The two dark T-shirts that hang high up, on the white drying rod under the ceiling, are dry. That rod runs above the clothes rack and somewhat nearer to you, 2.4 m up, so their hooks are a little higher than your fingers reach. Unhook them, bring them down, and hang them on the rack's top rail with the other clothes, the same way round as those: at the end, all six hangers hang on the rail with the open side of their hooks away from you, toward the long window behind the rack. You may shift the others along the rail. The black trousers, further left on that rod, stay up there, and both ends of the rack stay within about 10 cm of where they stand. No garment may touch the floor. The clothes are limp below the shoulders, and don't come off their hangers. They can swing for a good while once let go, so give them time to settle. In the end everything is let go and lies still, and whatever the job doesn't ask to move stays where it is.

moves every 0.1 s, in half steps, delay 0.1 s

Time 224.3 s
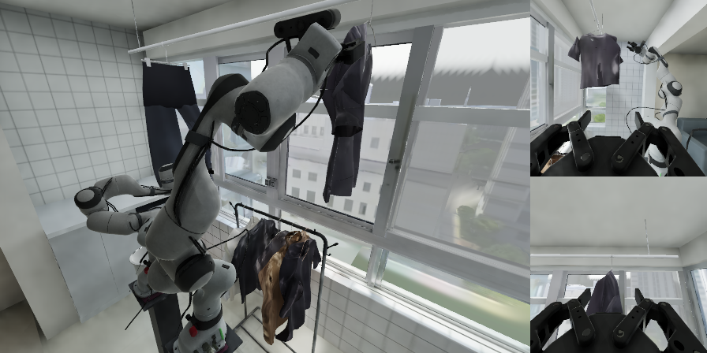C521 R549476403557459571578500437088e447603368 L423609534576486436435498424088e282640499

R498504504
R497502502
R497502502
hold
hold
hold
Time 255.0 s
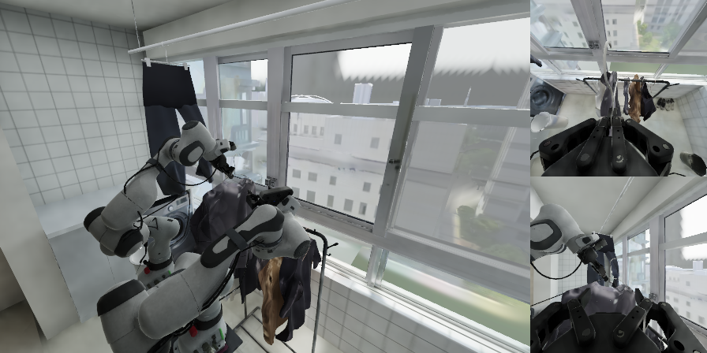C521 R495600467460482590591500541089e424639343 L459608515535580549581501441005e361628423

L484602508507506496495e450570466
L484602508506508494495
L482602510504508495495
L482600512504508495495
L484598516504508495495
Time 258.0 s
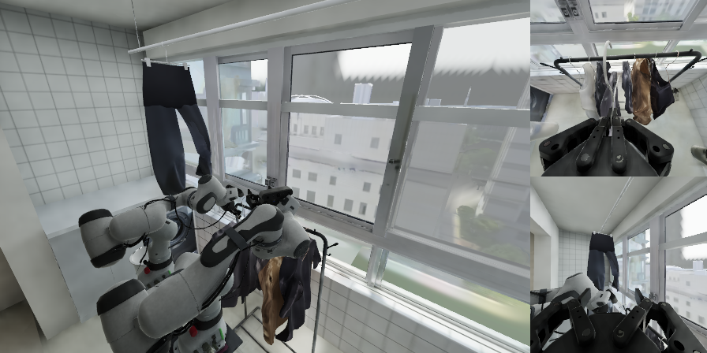C521 R494600467460482590591500541089e423639343 L465673528538582543575500433005e350632421

L490500514
L490498509
L493496504
L496494501
L497494499
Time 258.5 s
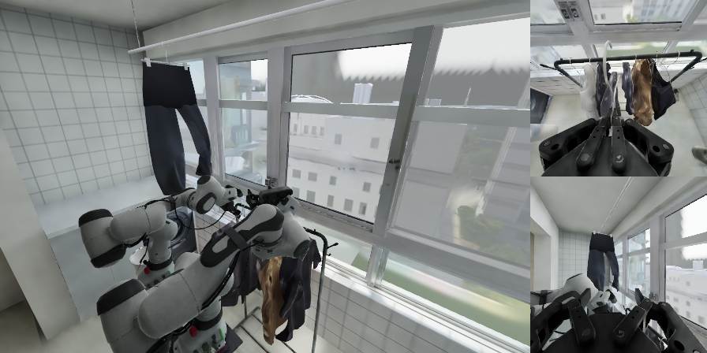C521 R494600467460482590591500541089e423639343 L464674530539581543574500433005e350633421

L497496499
L497498499
hold
hold
hold
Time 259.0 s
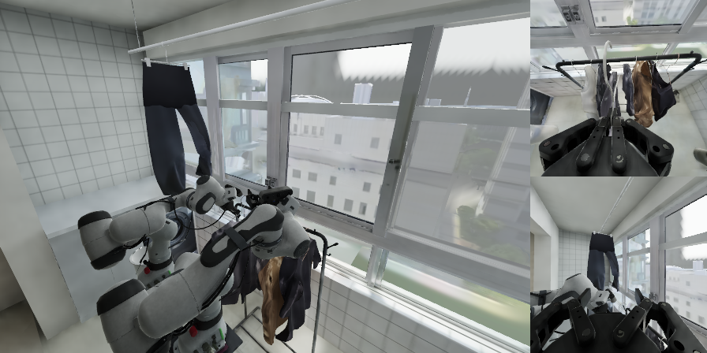C521 R494600467460482590591500541089e423639343 L464673530539581544574501433005e350634421

hold
hold
hold
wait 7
L511524509
L520550518
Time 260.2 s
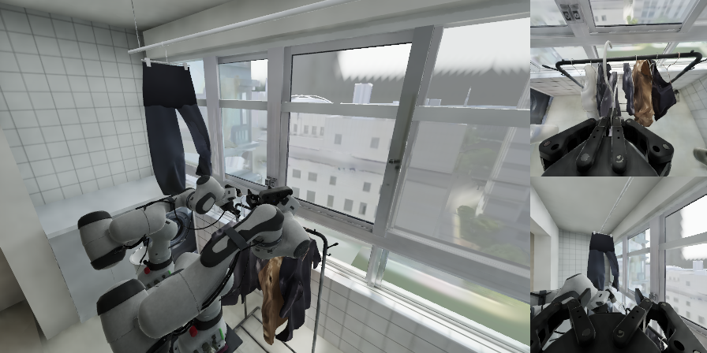C521 R494600467460482590591500541089e423639343 L464674530539581543574500433005e352633421

L527572533500502500495
L531582542
L537584547
L541582547
L547578548499504498495
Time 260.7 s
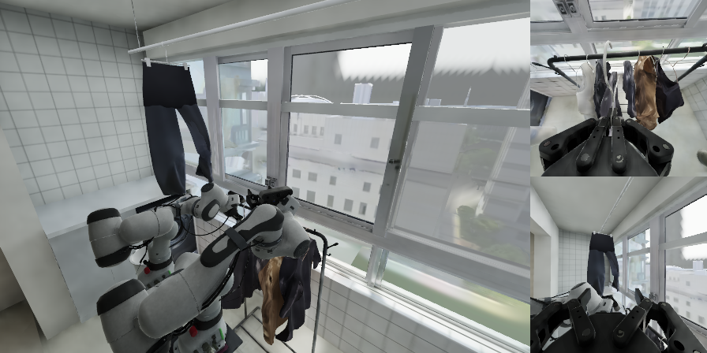C521 R494600467460482590591500541089e423639343 L467686535539581544574501433005e358630422

L553574546
L559568547498506497495
L564564548498506497495
L568560551498504494495
L571556551498504494495
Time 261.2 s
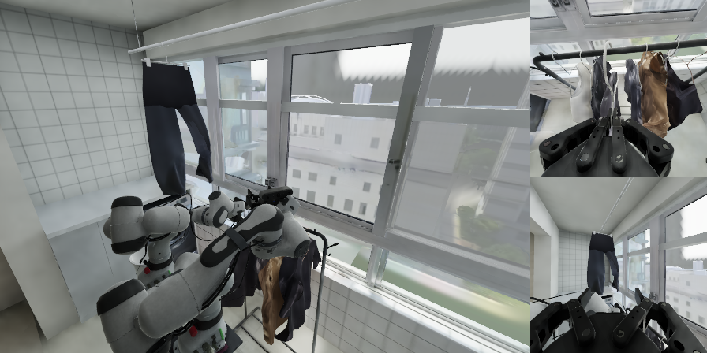C521 R494600467460482590591500541089e423639343 L473700545539580545573503432005e375621430

L574552552500504493495e603432609
L576546552499504491495e600442609
L581538552499504491495
L583530555499504491495
L587516557499504491495
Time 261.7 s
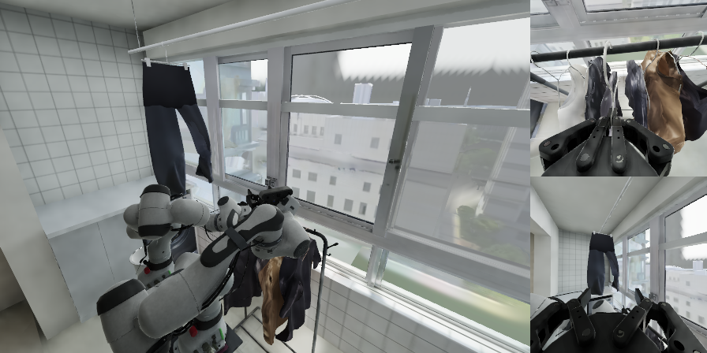C521 R494600467460482590591500541089e423639343 L482712556540580546573503431005e394616443

L587504557500504490495
L573494540502504492495
L566490533502502492495
L561492526503502493495
L557494524503502493495
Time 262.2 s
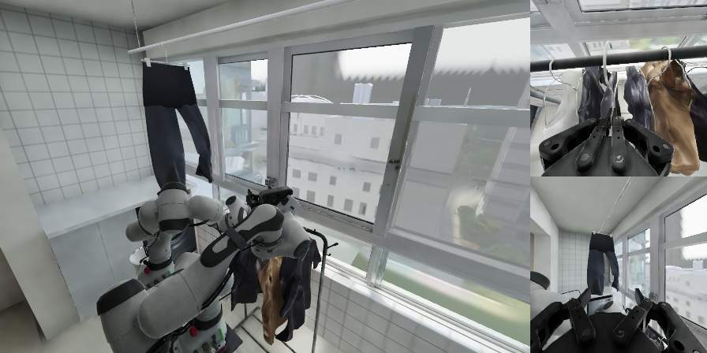C521 R494600467460482590591500541089e423639343 L492716566542579544572501431005e407617453

L548492518504502495495
L542494515506502494495
L539496512506502494495
L537498509504502495495
L533494506504500495495
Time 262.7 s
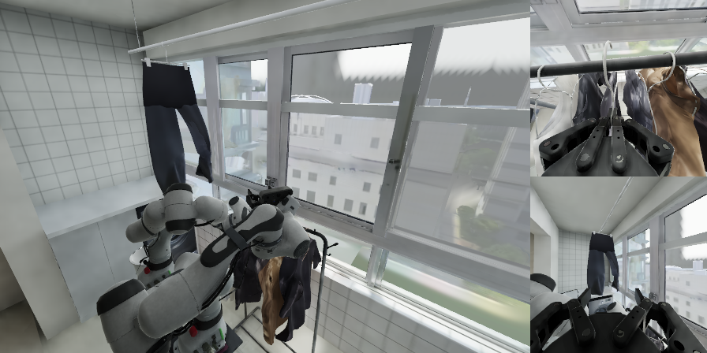C521 R494600467460482590591500541089e423639343 L496718570543578545572500430005e412620456

L532494508504500495495
L532494508504500495495
L534496508504502495495
L534496508504502495495
L533492506504502495495
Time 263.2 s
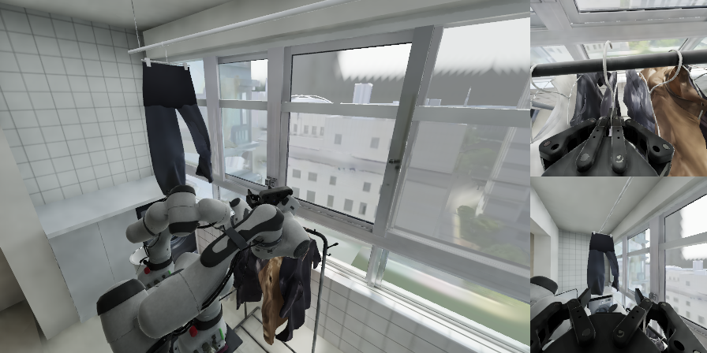C521 R494600467460482590591500541089e423639343 L498721571543578545572501431005e414622457

L529486504504502495495
L527484501503502493495
L527482497503502493495
L527482497
L525482495
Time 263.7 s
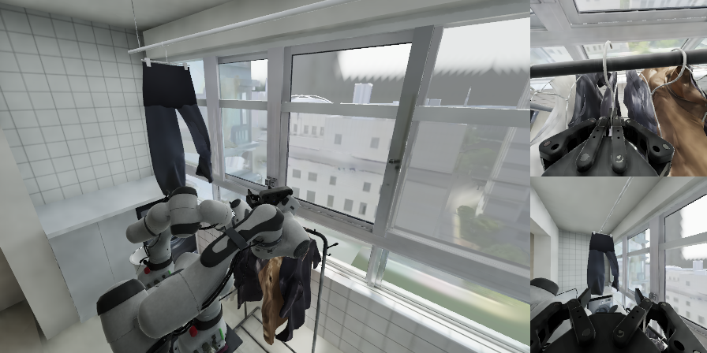C521 R494600467460482590591500541089e423639343 L498722572544577546572501430005e416624457

L521482498
L513486501
L504490502
L499494503
L497496502
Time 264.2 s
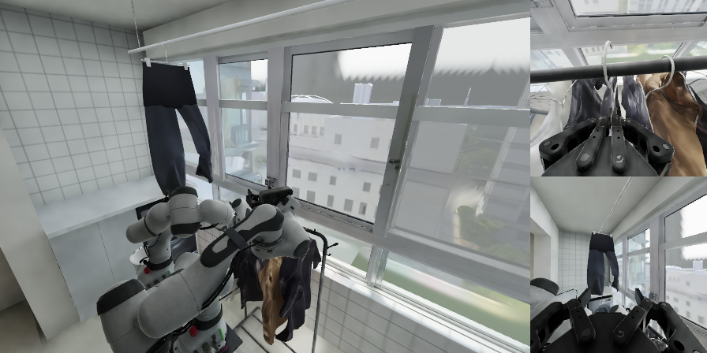C521 R494600467460482590591500541089e423639343 L502720572546576546571500430005e416624457

hold
hold
hold
hold
hold
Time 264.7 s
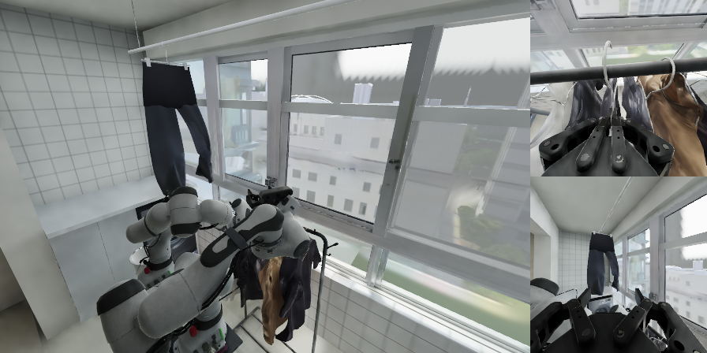C521 R494600467460482590591500541089e423639343 L502719572546576547571500430005e416624457

hold
hold
hold
hold
hold
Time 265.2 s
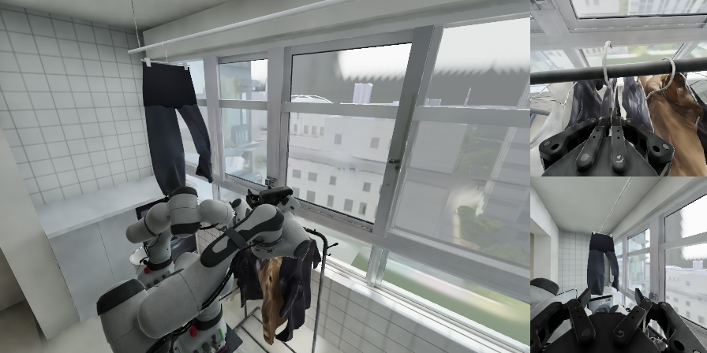C521 R494600467460482590591500541089e423639343 L502719572546576547571500430005e416624457

hold
hold
hold
hold
hold
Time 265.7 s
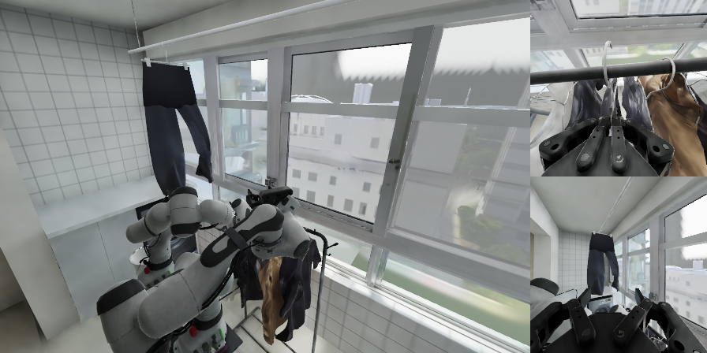C521 R494600467460482590591500541089e423639343 L501720572546576547571500430005e416624457

hold
hold
hold
hold
hold
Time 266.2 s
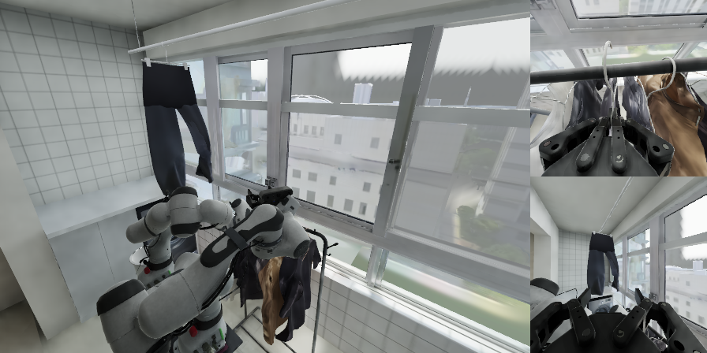C521 R494600467460482590591500541089e423639343 L501720572546576547572500430005e416624457

hold
hold
hold
hold
hold
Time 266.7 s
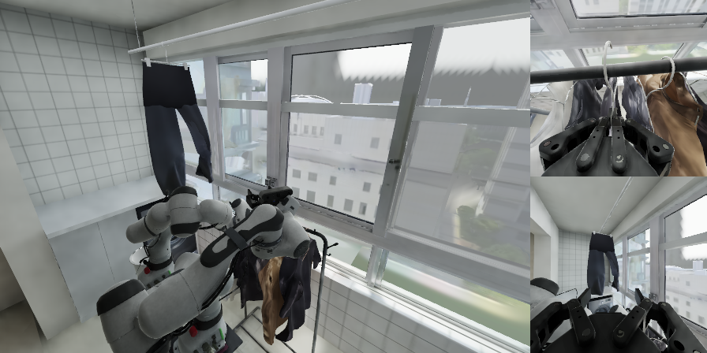C521 R494600467460482590591500541089e423639343 L501720572546576546571500430005e416624457

hold
hold
hold
hold
hold
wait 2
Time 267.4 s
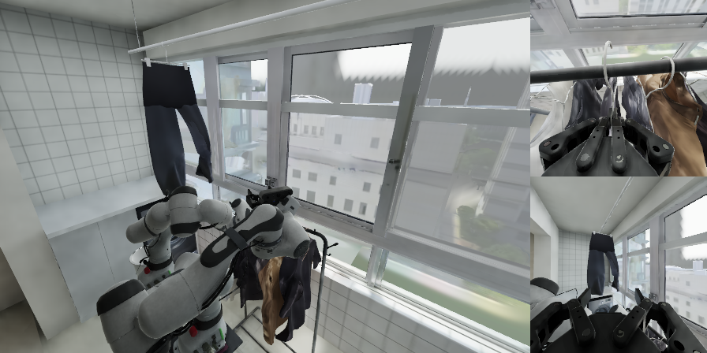C521 R494600467460482590591500541089e423639343 L501720572546576546571500430005e416623457

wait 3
L503510505
L507520510498498501495
L508530512
L511536517
L514538517502498499495
L515536519
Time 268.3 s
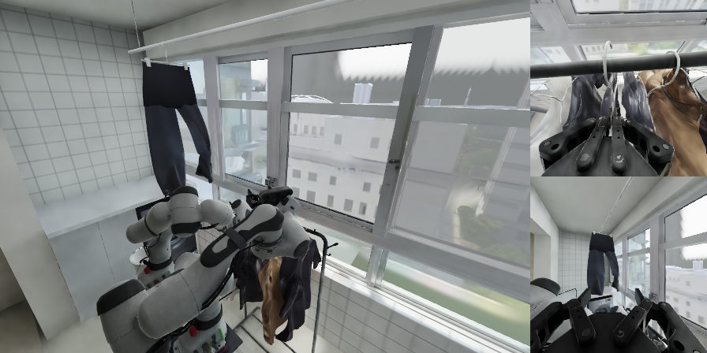C521 R494600467460482590591500541089e423639343 L501723572545577545572498430005e417624458

L515538519
L515538519507498500495
L513534515
L509530513
L509524513504500502540
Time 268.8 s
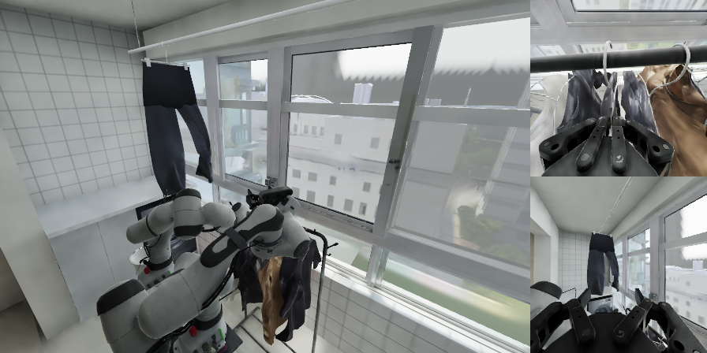C521 R494600467460482590591500541089e423639343 L502726572546575547572498431005e419627458

L506520513504500502540
L508518512501500502540
L508516512501500502534
L507516510501500502524
L506514508501500502515
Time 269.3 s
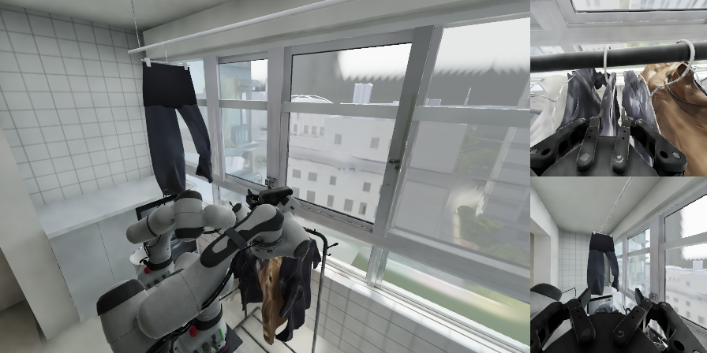C521 R494600467460482590591500541089e423639343 L502727573546575547572500431040e420629458

L503510505500500500505
L503506501
hold
L501498497
L501496497
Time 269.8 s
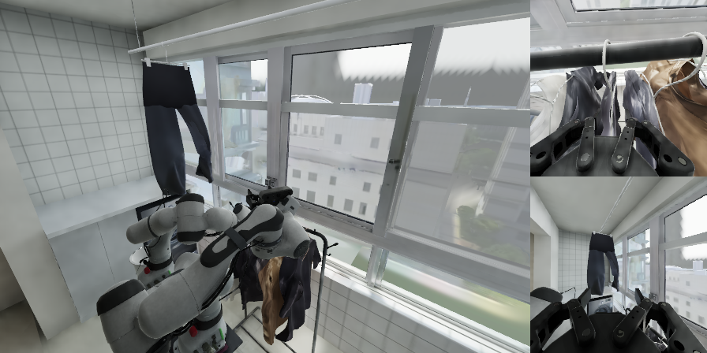C521 R494600467460482590591500541089e423639343 L503729574546575548572501431050e422632457

L501496497
L499496498
L499496498
L499496498
L498496497
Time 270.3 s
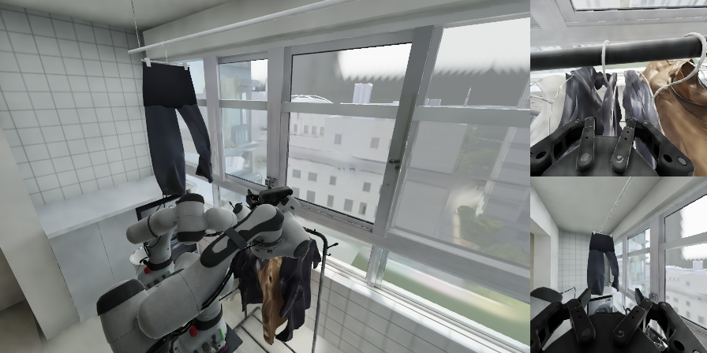C521 R494600467460482590591500541089e423639343 L503729574546575548572500431050e421632457

L486476483
L473458470
L456432453
L443414437
L433396429e384390472
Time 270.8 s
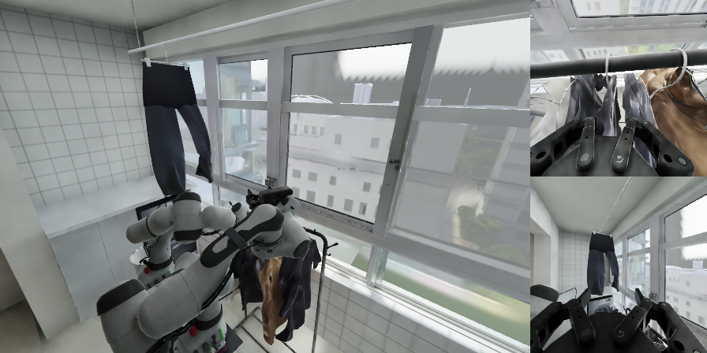C521 R494600467460482590591500541089e423639343 L502722573547574549572501430050e417628455

L427390424494498502500e366388472
L422390424492498503500
L421396426493498504500
L437438446495498503500
L454480464495500503500
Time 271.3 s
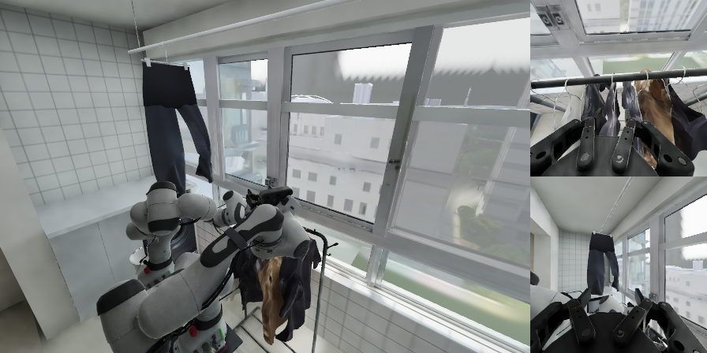C521 R494600467460482590591500541089e423639343 L493698562547574549572500430050e397614448

L469508482
L479516495
L486512497
L489508498
L492506496
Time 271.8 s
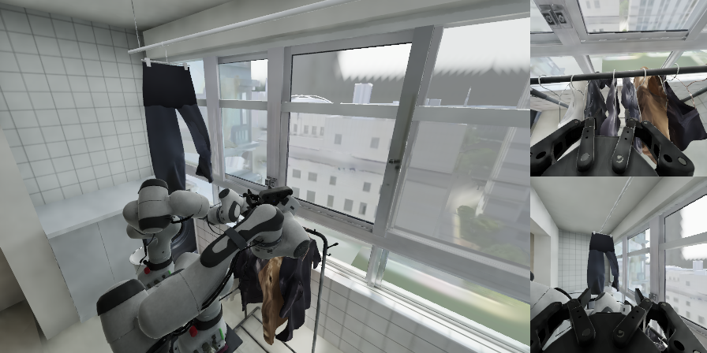C521 R494600467460482590591500541089e423639343 L489697559546575548572500431050e391611446

L495504496
L498502497
hold
hold
L501496502
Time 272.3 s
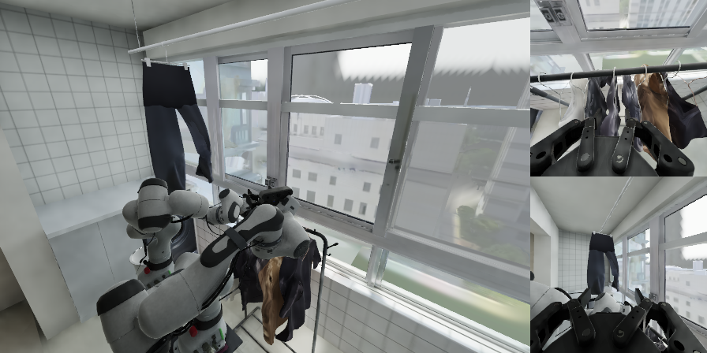C521 R494600467460482590591500541089e423639343 L488698558546576547572500430050e390610446

L501496502
hold
hold
hold
hold
hold
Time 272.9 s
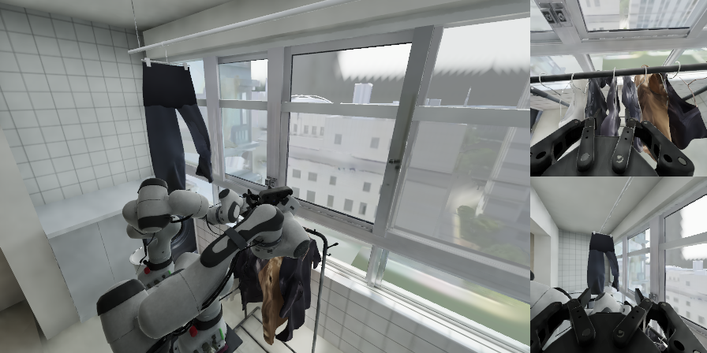C521 R494600467460482590591500541089e423639343 L488697558546575547572500430050e390610446

hold
hold
hold
hold
hold
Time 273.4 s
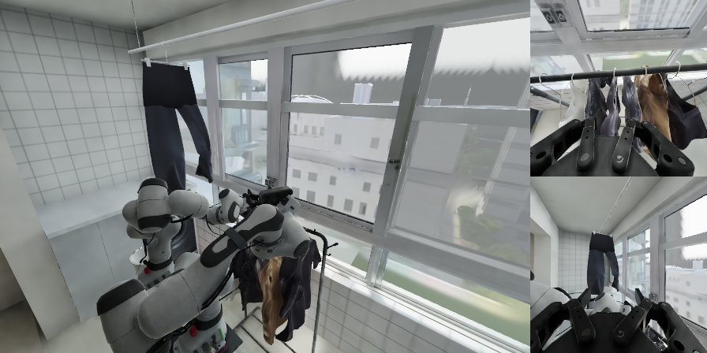C521 R494600467460482590591500541089e423639343 L488697558546575547572500431050e390610446

hold
hold
hold
hold
hold
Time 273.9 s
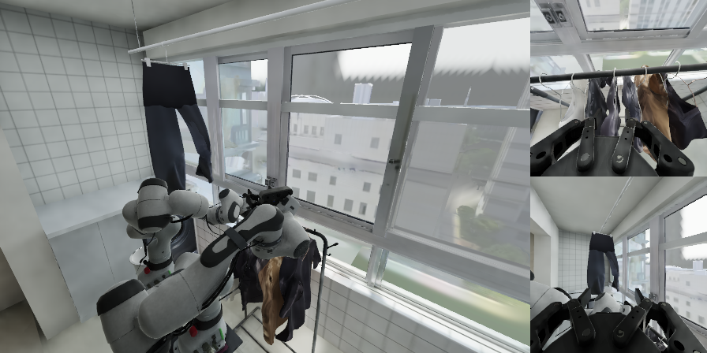C521 R494600467460482590591500541089e423639343 L488697558546575547572500431050e390610446

done
